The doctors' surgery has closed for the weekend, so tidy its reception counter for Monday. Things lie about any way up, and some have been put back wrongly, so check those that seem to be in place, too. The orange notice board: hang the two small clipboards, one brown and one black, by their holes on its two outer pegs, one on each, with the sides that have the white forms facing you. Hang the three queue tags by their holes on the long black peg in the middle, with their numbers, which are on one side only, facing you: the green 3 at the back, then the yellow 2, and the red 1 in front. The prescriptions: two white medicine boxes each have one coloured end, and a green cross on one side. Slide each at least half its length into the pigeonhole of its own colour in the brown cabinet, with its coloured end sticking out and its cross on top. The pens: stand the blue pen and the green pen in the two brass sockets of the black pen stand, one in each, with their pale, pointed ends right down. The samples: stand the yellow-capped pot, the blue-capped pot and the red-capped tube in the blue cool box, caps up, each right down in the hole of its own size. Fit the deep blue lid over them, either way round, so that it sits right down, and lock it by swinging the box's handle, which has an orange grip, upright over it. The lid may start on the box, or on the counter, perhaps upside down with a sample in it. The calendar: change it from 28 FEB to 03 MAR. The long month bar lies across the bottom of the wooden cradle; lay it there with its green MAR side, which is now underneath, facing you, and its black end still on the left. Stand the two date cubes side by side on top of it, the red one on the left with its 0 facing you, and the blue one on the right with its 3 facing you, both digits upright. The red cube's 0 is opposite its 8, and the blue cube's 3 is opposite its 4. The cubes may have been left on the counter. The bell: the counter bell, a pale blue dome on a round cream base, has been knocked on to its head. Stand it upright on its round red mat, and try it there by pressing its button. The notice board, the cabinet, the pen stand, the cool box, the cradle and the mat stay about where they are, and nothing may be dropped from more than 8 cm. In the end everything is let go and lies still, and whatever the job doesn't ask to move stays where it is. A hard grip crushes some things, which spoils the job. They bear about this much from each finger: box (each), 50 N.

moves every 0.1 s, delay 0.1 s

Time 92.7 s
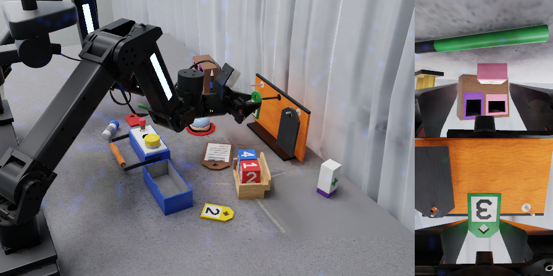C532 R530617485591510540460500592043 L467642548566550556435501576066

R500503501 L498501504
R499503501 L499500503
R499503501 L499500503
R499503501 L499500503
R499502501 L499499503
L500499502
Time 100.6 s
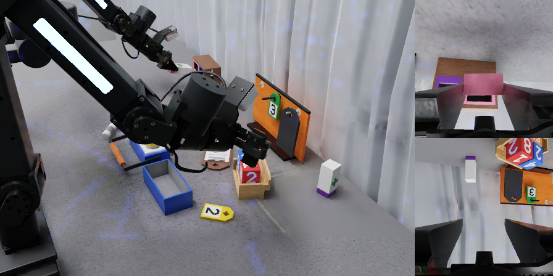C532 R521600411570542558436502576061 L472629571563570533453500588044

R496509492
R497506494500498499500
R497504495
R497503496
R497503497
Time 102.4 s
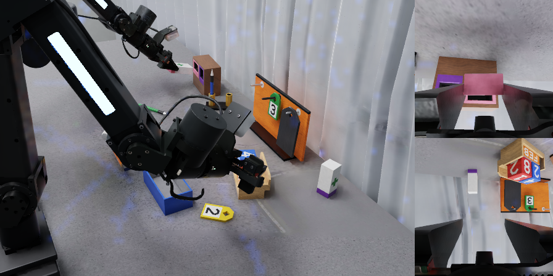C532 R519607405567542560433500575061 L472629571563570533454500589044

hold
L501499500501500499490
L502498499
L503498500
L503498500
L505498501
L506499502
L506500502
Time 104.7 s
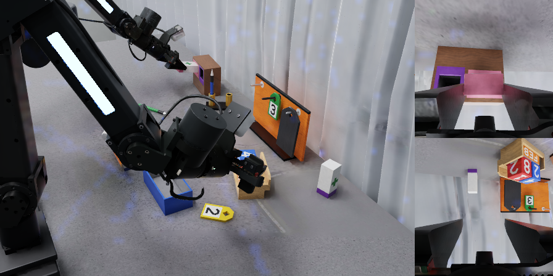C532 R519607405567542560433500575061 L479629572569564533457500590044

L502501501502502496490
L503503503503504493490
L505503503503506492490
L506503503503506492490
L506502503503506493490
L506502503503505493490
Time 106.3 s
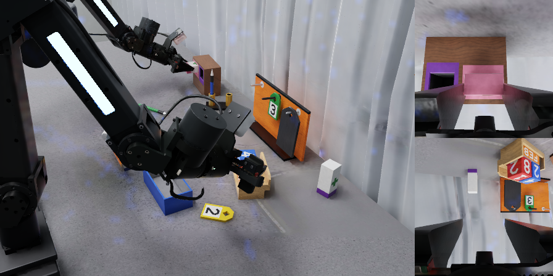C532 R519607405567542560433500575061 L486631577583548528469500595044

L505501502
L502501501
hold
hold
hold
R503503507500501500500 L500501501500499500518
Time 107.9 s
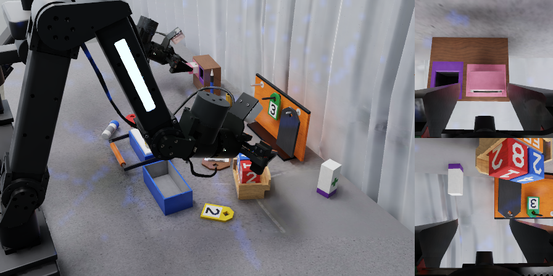C532 R528615431574539554441501581078 L483630575582549528468501595060

R515509529501508498500 L491489496501502499500
R516509530502507498500 L495492494502503499500
R515510529502507499500 L497494493501503499500
R515510529501507499500 L498493484501505499500
R515511530501508499500 L498492474501508499500
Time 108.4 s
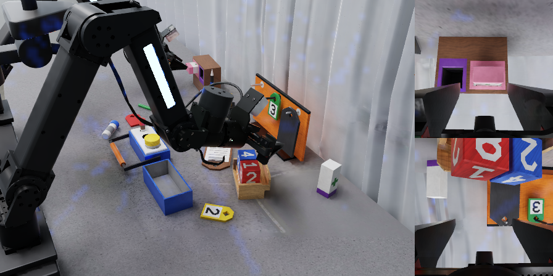C532 R534619446580536549448501585082 L479628572583549526469501595060

R513513529501507499500 L499491471502510498500
R512513526501507499500 L500491465502511497500
R512512524500507500500 L499491462502512497500
R512512523500507500500 L499489460502513497500
R507510514500505500500 L500491473502509498500
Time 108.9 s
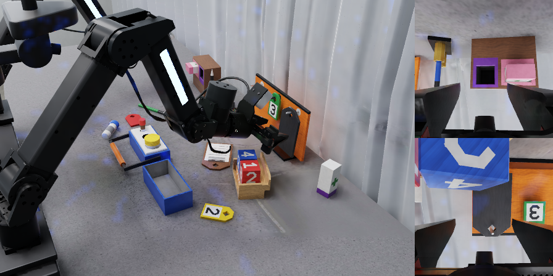C532 R540623462584533543455501589082 L478625558587547515483501598060

R504510507500504501500 L499491473502509498500
R505507505500503500500 L498492468502510498500
R505507506500504500500 L498490460501513497500
R502507504 L499492472501510497500
R501506501 L499492473501509497500
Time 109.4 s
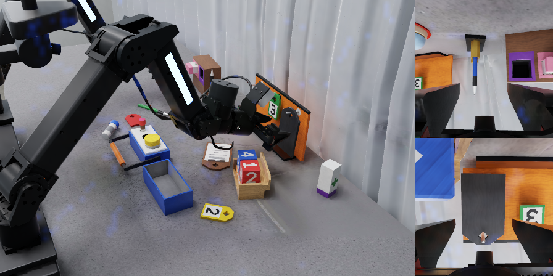C532 R542625467586532540458500591082 L478623543589545502498501600060

R502505498 L498492467502510498500
R502505497 L497490459502513497500
R501505497 L499492471502510497500
R501505497 L498493473501509498500
R501504497 L497492468501510498500
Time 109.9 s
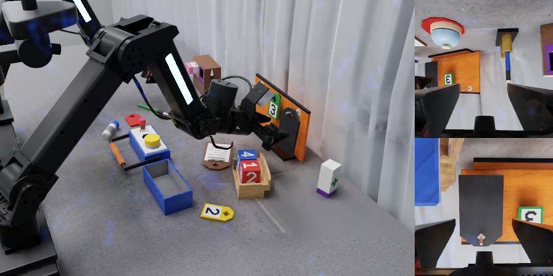C532 R542626467586532539459500591082 L477621529590543490511499599060

R501502498 L496491459501513497500
L497493471501509498500
L498493472501509498500
L497492467501510497500
L496492459501513497500
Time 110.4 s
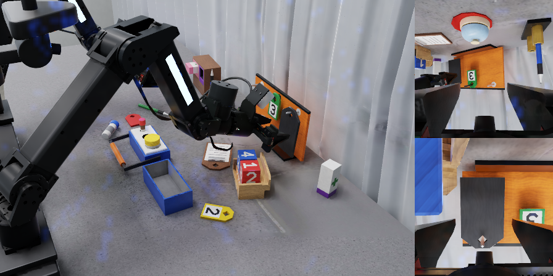C532 R543627467586532538459500591082 L476618515588541478525498597060

L497492472501509497500
L497492473501509498500
L496493467501510498500
L495492459501512498500
L496495471501509498500
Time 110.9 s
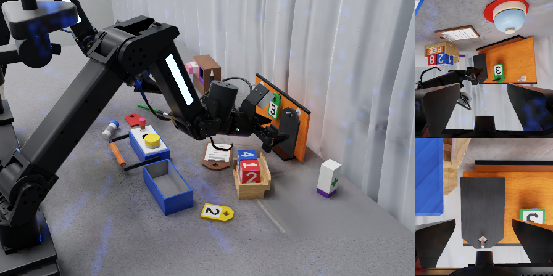C532 R543627467586532538459500591082 L475616500585539465539496592060

L496494473501509498500
L495493467501510498500
L495492459501513497500
L496494472500509498500
L496495477500508499500
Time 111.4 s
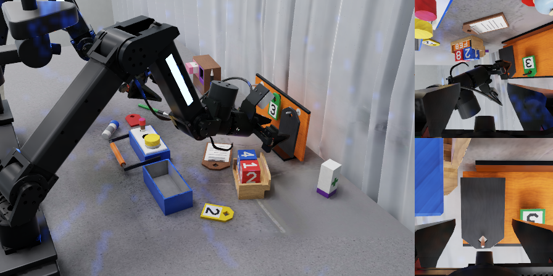C532 R543627467586532538459500591082 L474614485580537453553494585060

L496494476500508498500
L495494474500508498500
L495495477500507499500
L496495482501506499500
L497496487501505499500
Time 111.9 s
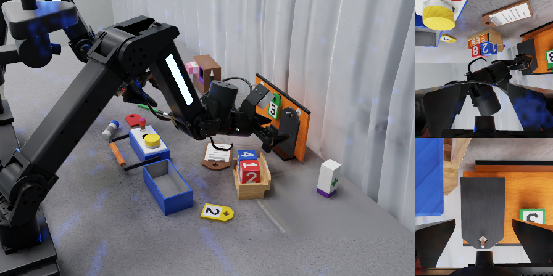C532 R543627467586532538459500591082 L473612475575536445561493579060

L497497490500504499500
L497496491500503499500
L497496490500504499500
L497496490500504499500
L497497491500503499500
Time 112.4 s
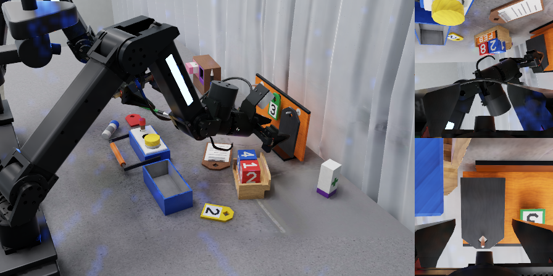C532 R543627467586532538459500591082 L472611470573536442564492576060

L498497491500503499500
L498497495
L498497498
L498497499
L499497499
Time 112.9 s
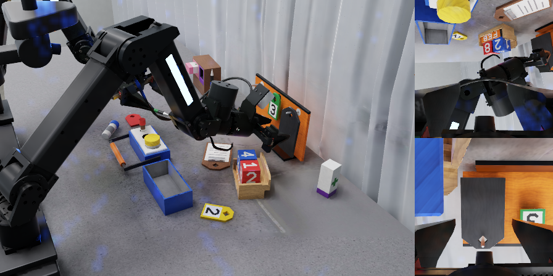C532 R543627467586532538459500591082 L472611468572536441566492575060

L499497499
L498498499
hold
hold
hold
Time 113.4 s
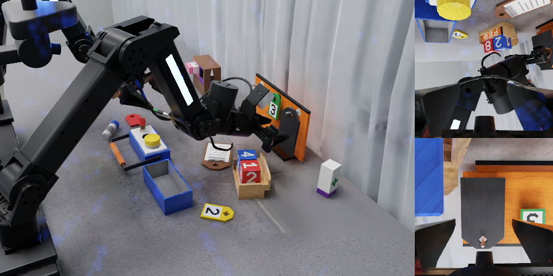C532 R543627467586532538459500591082 L472610468572535440566491574060

hold
hold
R507502504 L500500500500500500512
R515505507 L500500500500500500512
R515506506500499501500 L501500500500500500517
R511506505 L500501499500500500512
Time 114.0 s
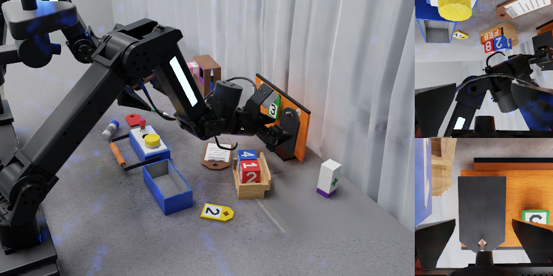C532 R546627468587532538460500591082 L472610468572536440566492574074

R507504504 L500500500500500500507
R504503503 L501500500
R501502502
hold
R500500501500499500479
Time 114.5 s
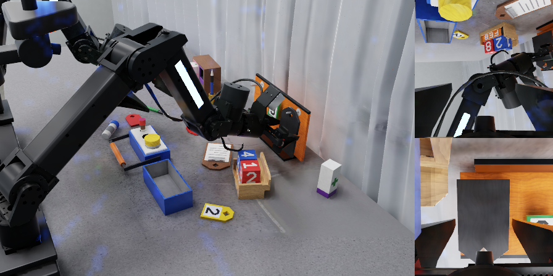C532 R549629469586533539459500591082 L472610468572536440566492574082

R500501502500499500479
R500501501500499500488
R500500501500500500491
R498500499500500500491
R496500498500500500491
R490499496
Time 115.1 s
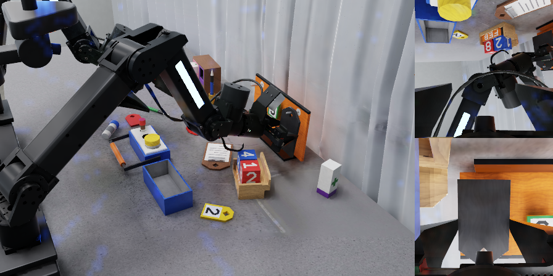C532 R549629469586533539459500591072 L472611468572536440566492574082

R485499494
R485499493
R487499494
R489498495
R491492497500500499490
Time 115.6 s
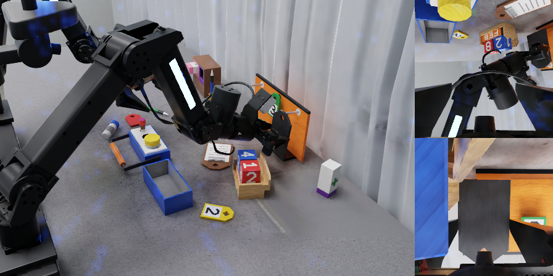C532 R543631467585535539458500591072 L472611468572536440566492574082

R489482498498496499490
R486478498494492500490
R485475500490487501490
R485476501487484502490
R485477501486483503490
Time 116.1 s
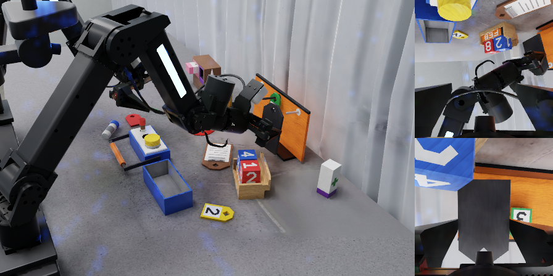C532 R537623466580540545448507585072 L472610468572536440566492574082

R484478500485483503490
R483479500485483503490
R483479500485483504490
R483477501486483503490
R483476500486483503490
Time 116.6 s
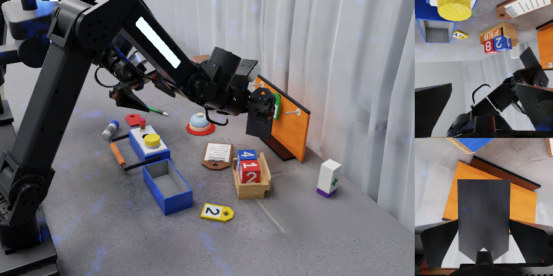C532 R530613466564556553428521566072 L472610468572536440566492574082

R482478500486482503490
R481479499486482504490
R479484499490481504490
R476488499493479504490
R475495499498478504490
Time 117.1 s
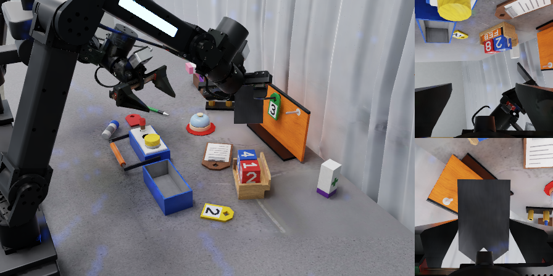C532 R521605465545570556411526539072 L472610468572536440566492574082

R474499501502478504490
R474503502505478504490
R473505502506478505490
R472504502507477504490
R472505502508477504490
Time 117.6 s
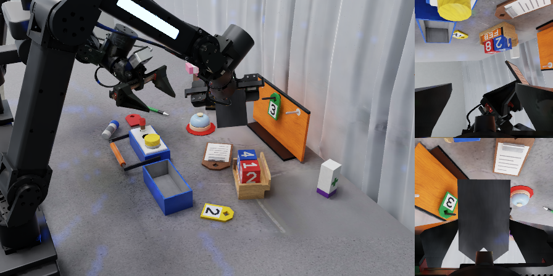C532 R511607465519570569402518509072 L472610468572536440566492574082

R472507502508477505490
R471508501507478505490
R471507500507478505490
R471506500508478505490
R471506500508478506490
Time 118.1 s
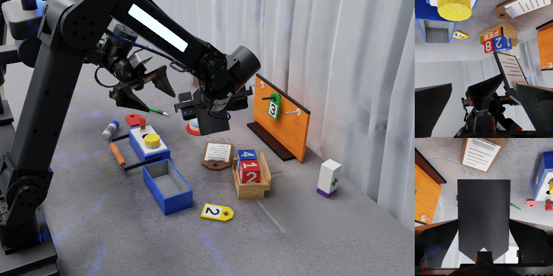C532 R499612465489563577403511478072 L472610468572536440566492574082

R471505501508477506490
R471504500508477506490
R470504499508478506490
R472504498508480506490
R475502498508482506490
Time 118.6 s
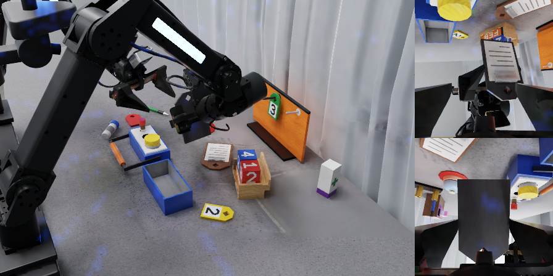C532 R488617465460554574415508448072 L472610468572536440566492574082

R478500499507485505490
R481498500506488505490
R484497500505491504490
R486497500504492505490
R487496500504493505490
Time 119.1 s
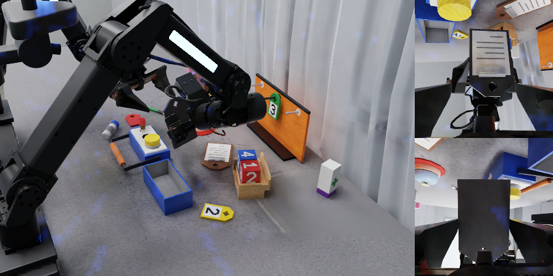C532 R481620465444547568427509433072 L472610468572536440566492574082

R487496499504494505490
R488496500503494504490
R489496500503494504490
R492495500502497504490
R494494500502499504490
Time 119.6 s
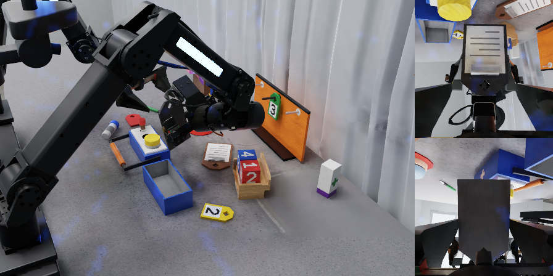C532 R478621465436544563434510426072 L472610468572536440566492574082

R497494501501500504490
R497494501501500504490
R496494500501501503490
R496494500501501503490
R498495501
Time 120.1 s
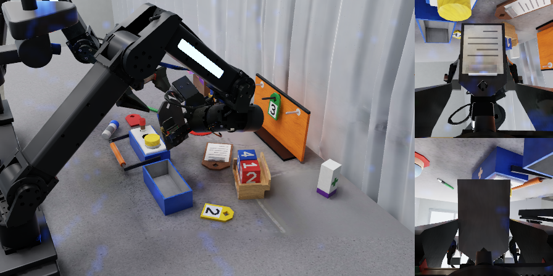C532 R477621464435542563434509426072 L472610468572536440566492574082

R499496501
R499498500
hold
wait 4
L502502498
L504504497499500499500
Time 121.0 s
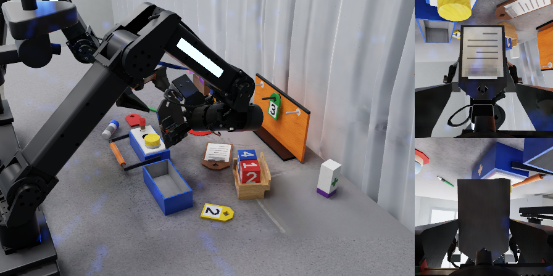C532 R476620465435541564433509426072 L472611468572536440566492574082

L506504495
L507502494
L506501495
L505502496
L505502496
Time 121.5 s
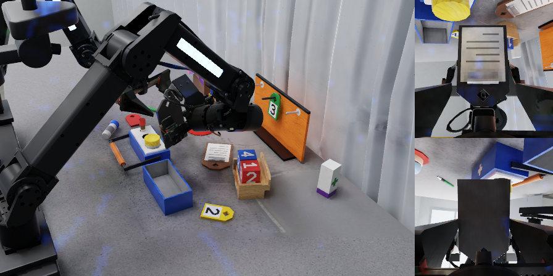C532 R476620465434541564433509426072 L475612465572534440567491574082

L506502495
L504501497
L503501499
L502501499
L502501499
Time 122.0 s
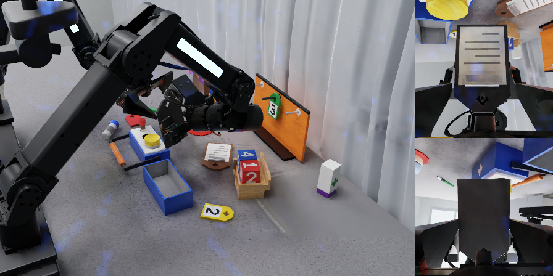C532 R476620465434541564433509426072 L476613464572534440567491574082

L501501499
L501500499499499501479
L500500499499499501479
L500500500500500500488
L501500501500499500491
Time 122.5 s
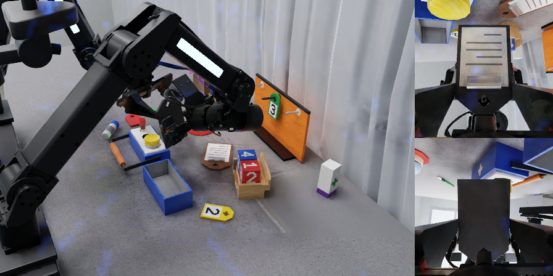C532 R476620465435541564433509426072 L477613463571534439567492574072

L501500501500499500491
L501500501500499500491
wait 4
R500500500500500500514
R500500500500500500512
R503498498500500500509 L502500502
R506497495 L502500502500500500490
